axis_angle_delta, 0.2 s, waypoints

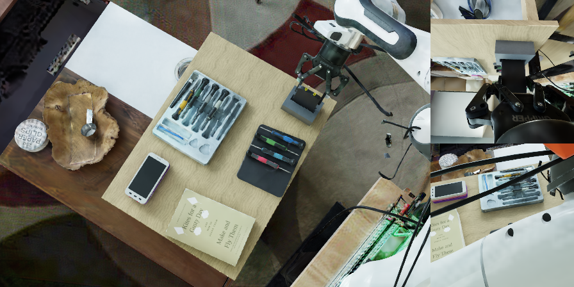R 447 -319 331, -14 78 -61, -98 -18 0, 67. Camera 331 192 1643, 16 -17 -97, -74 -68 0

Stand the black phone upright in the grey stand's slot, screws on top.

position: 0.2 -0.1 0.1; rotation: -0.53 -0.81 -0.25 0.4; gripper: 2.7
